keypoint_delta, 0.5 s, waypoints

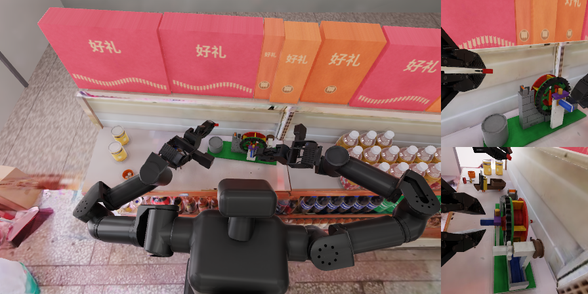R 173 964 555, -64 68 36, 70 71 -11, 29. L -32 877 656, 52 32 79, -23 95 -23, 9. Camera 1088, 1 85 53, 100 -1 0

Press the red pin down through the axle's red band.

R500500500497497501503503500 L513502487512503490507520489
